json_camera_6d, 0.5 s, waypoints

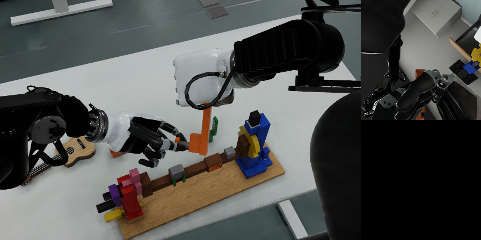R 48 -27 671, 15 54 83, -98 -3 20, 11, tips -46 127 177, -52 165 195, -52 124 145, -72 130 134, -91 136 124. L 9 46 693, 98 12 -18, 20 -18 96, 13, tips 52 117 185, 55 168 195, 55 125 144, 76 130 135, 96 133 126. Camera 858, 0 -58 -82
{"right": {"position": [0.048, -0.027, 0.671], "rotation": [-0.135, 0.841, -0.524, -0.979, -0.031, 0.203], "gripper": 0.011, "thumb": [-0.046, 0.127, 0.177], "index": [-0.052, 0.165, 0.195], "middle": [-0.052, 0.124, 0.145], "ring": [-0.072, 0.130, 0.134], "little": [-0.091, 0.136, 0.124]}, "left": {"position": [0.009, 0.046, 0.693], "rotation": [-0.081, 0.977, 0.198, 0.204, -0.178, 0.963], "gripper": 0.013, "thumb": [0.052, 0.117, 0.185], "index": [0.055, 0.168, 0.195], "middle": [0.055, 0.125, 0.144], "ring": [0.076, 0.130, 0.135], "little": [0.096, 0.133, 0.126]}}

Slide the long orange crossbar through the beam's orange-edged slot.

{"right": {"position": [0.048, -0.027, 0.671], "rotation": [-0.133, 0.838, -0.529, -0.979, -0.027, 0.204], "gripper": 0.036, "thumb": [-0.046, 0.123, 0.178], "index": [-0.051, 0.175, 0.197], "middle": [-0.052, 0.124, 0.145], "ring": [-0.072, 0.130, 0.134], "little": [-0.091, 0.136, 0.124]}, "left": {"position": [0.008, 0.045, 0.694], "rotation": [-0.081, 0.977, 0.199, 0.205, -0.179, 0.962], "gripper": 0.000, "thumb": [0.052, 0.117, 0.185], "index": [0.055, 0.168, 0.195], "middle": [0.055, 0.125, 0.144], "ring": [0.076, 0.130, 0.135], "little": [0.096, 0.133, 0.126]}}
